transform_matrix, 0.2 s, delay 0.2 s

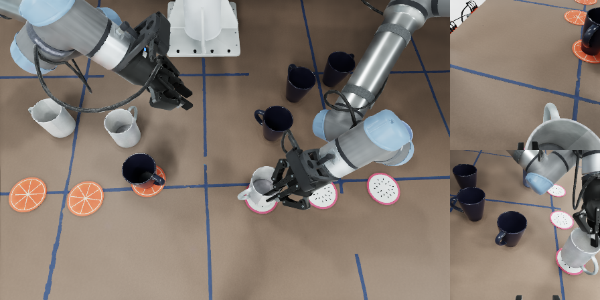R 473 -44 263, 11 64 -76, 99 0 14, 34. L 668 150 116, 19 -61 -77, -96 -29 0, 11. Camera 836 -5 808, -40 7 -92, 6 100 5
right matrix: -0.093 0.989 0.111 0.473 0.767 0.000 0.642 -0.044 0.635 0.145 -0.759 0.263; gripper: 0.034
left matrix: 0.220 -0.957 0.187 0.668 -0.735 -0.289 -0.614 0.150 0.642 -0.002 -0.767 0.116; gripper: 0.011

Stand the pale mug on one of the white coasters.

right matrix: -0.092 0.990 0.111 0.473 0.767 -0.001 0.642 -0.044 0.635 0.144 -0.759 0.263
left matrix: 0.227 -0.954 0.193 0.674 -0.732 -0.298 -0.612 0.157 0.642 -0.002 -0.767 0.109; gripper: 0.000
